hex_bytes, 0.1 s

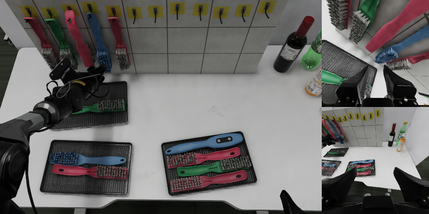R 285 595 99, -13 48 87, 99 10 10, 99. L -230 720 488, 10 62 78, 75 -56 35, 38. Camera 853, -3 89 46, 100 3 0

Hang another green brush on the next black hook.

8008008008008008000008027C580885E79474E9F6
